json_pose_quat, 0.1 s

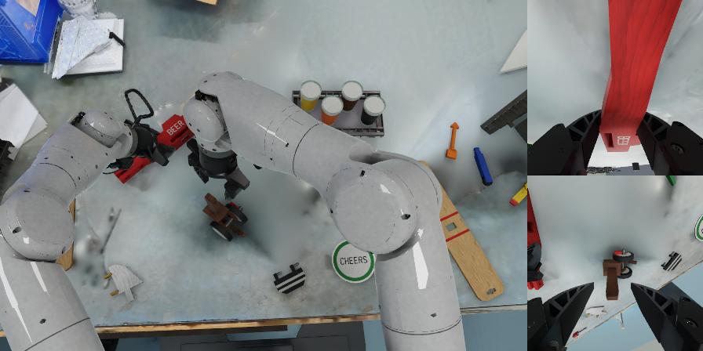R 410 94 170, -20 11 -97, -67 -74 5, 59. L 586 230 20, 33 -37 -87, 75 66 0, 46. Camera 120 6 1026, 34 -2 -94, -5 -100 0
{"right": {"position": [0.410, 0.094, 0.170], "rotation": [0.015, -0.926, 0.359, 0.116], "gripper": 0.059}, "left": {"position": [0.586, 0.230, 0.020], "rotation": [0.233, 0.396, 0.882, -0.107], "gripper": 0.046}}

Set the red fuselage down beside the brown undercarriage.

{"right": {"gripper": 0.060}, "left": {"position": [0.587, 0.229, 0.032], "rotation": [0.235, 0.396, 0.881, -0.105], "gripper": 0.000}}
